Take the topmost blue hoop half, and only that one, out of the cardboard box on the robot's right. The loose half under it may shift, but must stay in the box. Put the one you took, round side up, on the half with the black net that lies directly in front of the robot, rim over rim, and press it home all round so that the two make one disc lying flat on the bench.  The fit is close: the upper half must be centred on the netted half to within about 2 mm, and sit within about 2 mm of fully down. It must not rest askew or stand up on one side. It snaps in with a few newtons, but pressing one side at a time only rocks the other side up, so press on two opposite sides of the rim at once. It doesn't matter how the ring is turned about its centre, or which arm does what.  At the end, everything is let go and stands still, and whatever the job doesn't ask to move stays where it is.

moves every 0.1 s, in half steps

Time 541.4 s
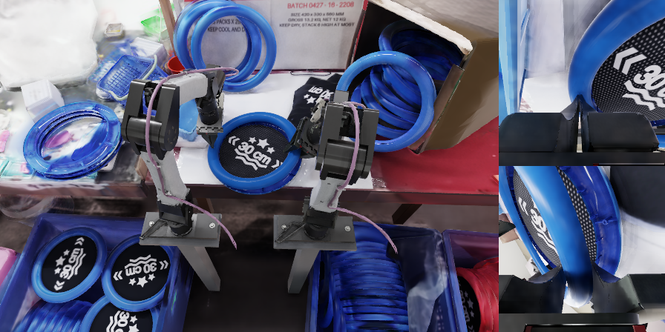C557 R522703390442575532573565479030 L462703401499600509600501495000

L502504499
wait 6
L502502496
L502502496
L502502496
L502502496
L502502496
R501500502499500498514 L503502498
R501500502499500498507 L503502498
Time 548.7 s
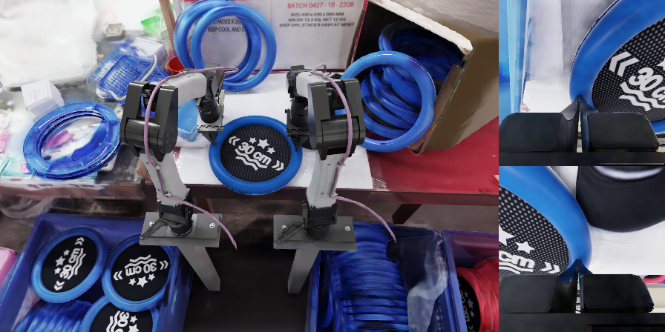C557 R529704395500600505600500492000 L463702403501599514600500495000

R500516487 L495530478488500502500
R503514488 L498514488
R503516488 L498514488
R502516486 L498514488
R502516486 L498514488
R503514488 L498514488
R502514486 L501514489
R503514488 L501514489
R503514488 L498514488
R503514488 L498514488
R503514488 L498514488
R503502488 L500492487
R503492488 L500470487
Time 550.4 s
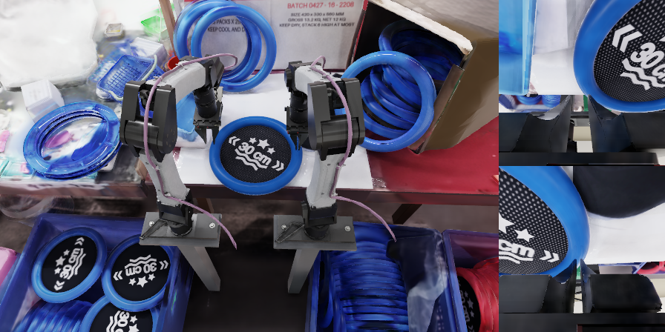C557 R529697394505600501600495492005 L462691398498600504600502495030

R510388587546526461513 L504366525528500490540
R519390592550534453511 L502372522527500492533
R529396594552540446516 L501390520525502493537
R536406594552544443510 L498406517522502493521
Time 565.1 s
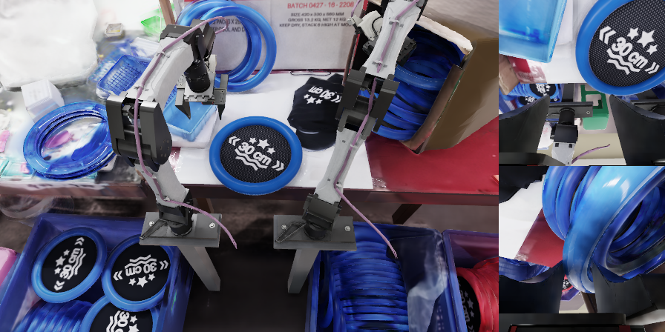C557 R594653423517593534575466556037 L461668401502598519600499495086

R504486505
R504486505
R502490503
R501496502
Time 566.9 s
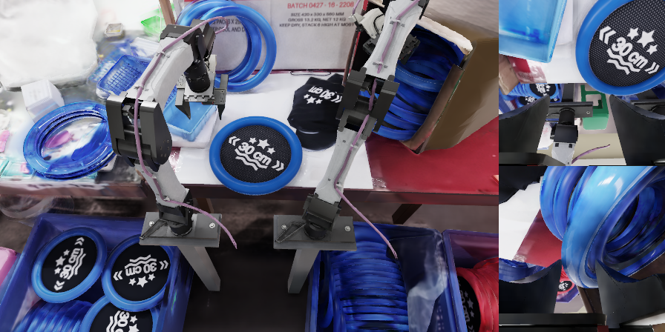C557 R595651424517592536575464556048 L461668401502598519600499495086

R498494494504502492500
R493490485506506488500
R489480473506508485500
R485466471513512477500
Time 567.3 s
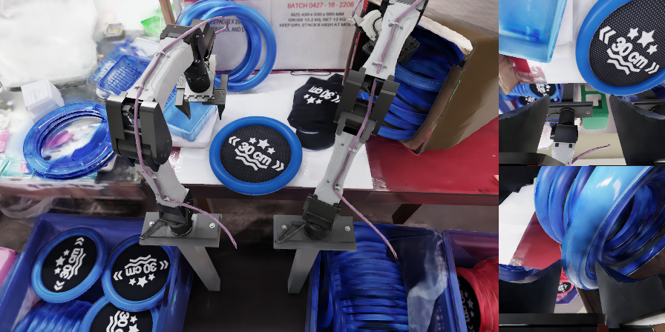C557 R596652424520590539575460553048 L461668401502598519600499495086

R483464475514512473500
R481470476515516470500
R484478477515518468500
R490484477515520468500
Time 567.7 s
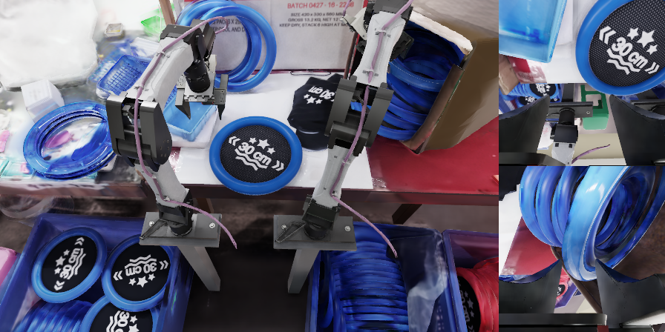C557 R592647424537579549569441542048 L461668401502598519600499495086

R493484475514520469500
R504488482512520473500
R510492487508518478500
R519498492503514485500
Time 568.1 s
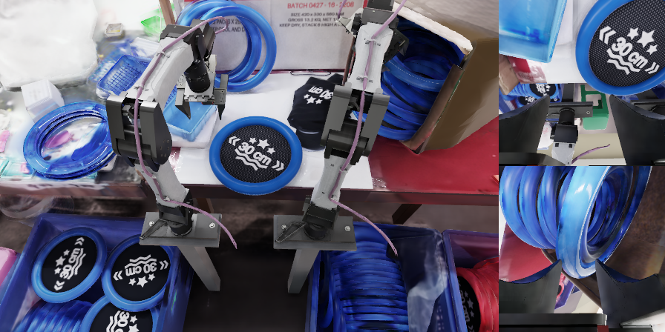C557 R593646425549569553564430532048 L461668401502598519600499495086

R523500494500510490500
R518500496499506493500
R517504499496504495500
R520506502496504495500
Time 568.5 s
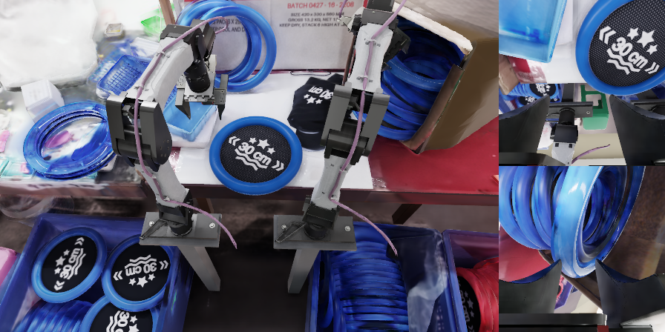C557 R594645425551568553563429530048 L461668401502598519600499495086

R525508506496504495500
R525502509496504495500
R523496510498502494500
R522494508
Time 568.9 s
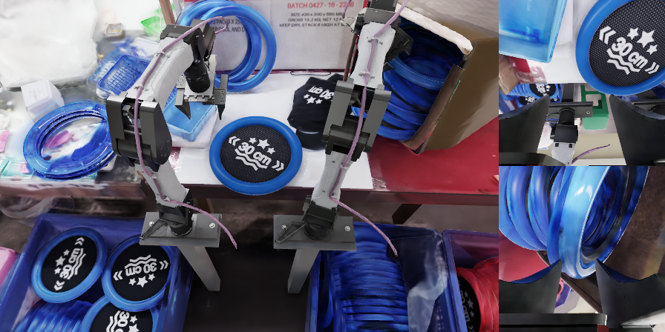C557 R597647427552568551563429531048 L461668401502598519600499495086

R517494505
R514494504
R508494504
R507496502
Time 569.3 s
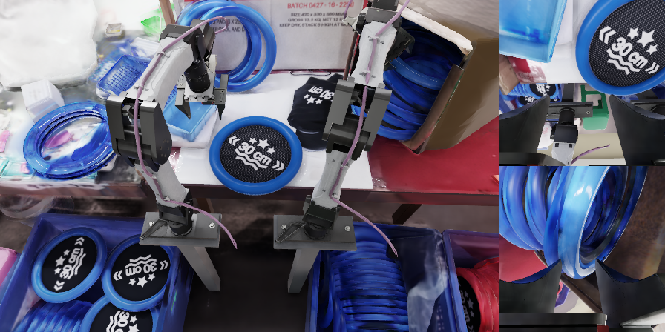C557 R598647427552568551563428531048 L461668401502598519600499495086

R507496502
R508496501
R507496499
R504496499
R504498499
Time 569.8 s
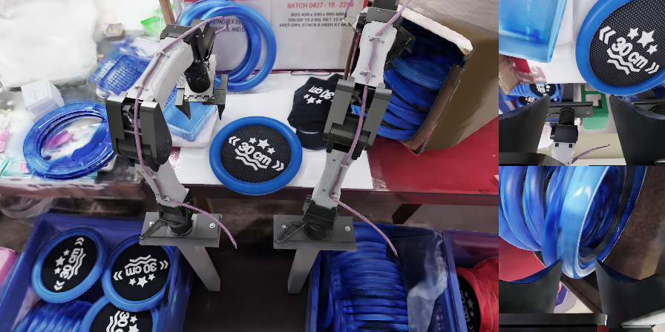C557 R598646428553568551562428531048 L461668401502598519600499495086

hold
hold
hold
hold
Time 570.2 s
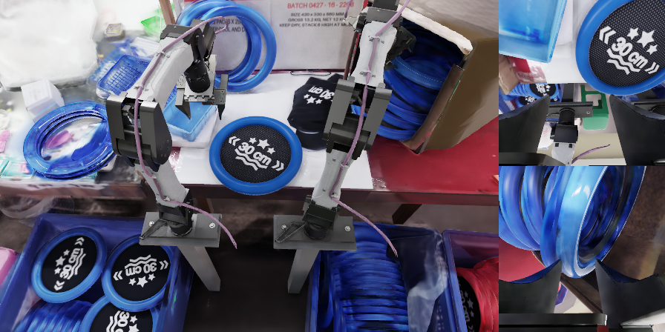C557 R599646428554567551562428531048 L461668401502598518600499495086

hold
R484496490
R469494481
R445488467501500502505
R423482451500500503505
R423478451
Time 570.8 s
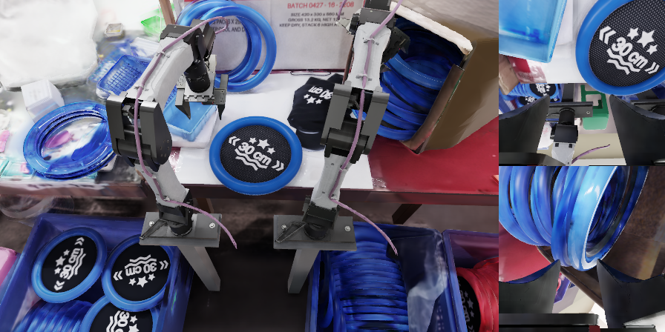C557 R592644424553568551561428533052 L461668401502598518600499495086

R428478455504502502523
R437488456502504503523
R439496459500504503513
R447496463
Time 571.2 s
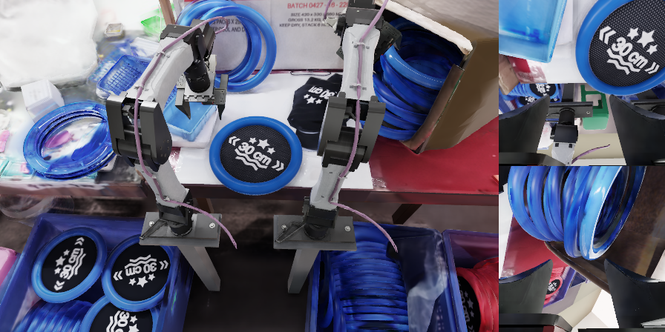C557 R584641420553567551561427532075 L461668401502598518600499495086

R457496465
R464498467501504502512
R469500471501504502512
R470502472500504503507
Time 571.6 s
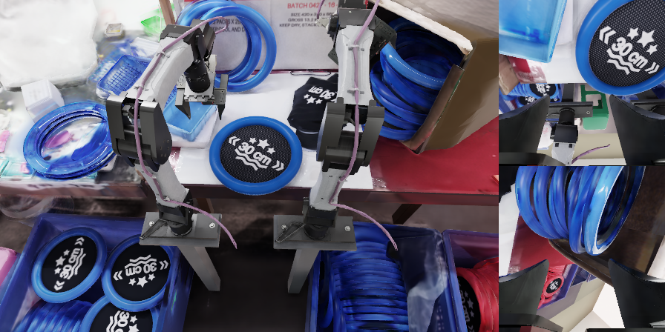C557 R578640418554567551561427531086 L461668401502598518600499495086

R473502473
R474500474
R474496474
R476496476
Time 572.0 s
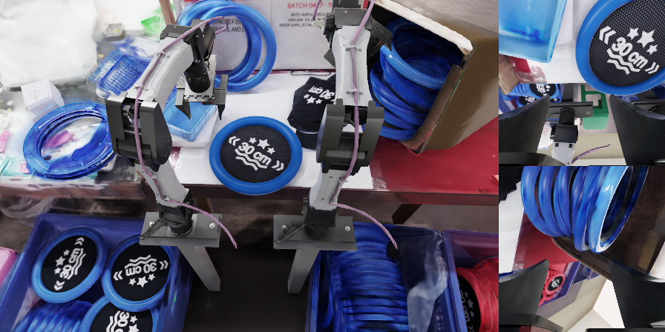C557 R576640417554567550561427531086 L461668401502598518600499495086

R481496479
R487498480
R488500482
R488500482
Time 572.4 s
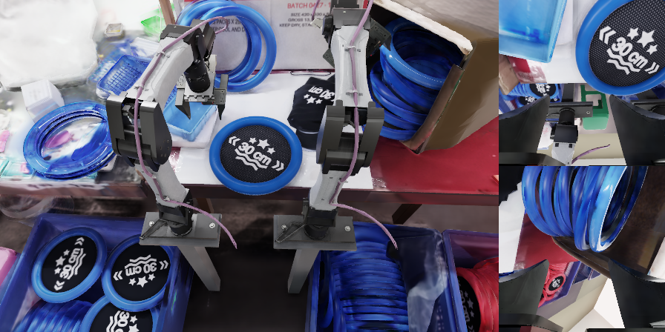C557 R575639416554567550561427531086 L461668401502598518600499495086

R488500482
R492500486
R495504491
R498508497
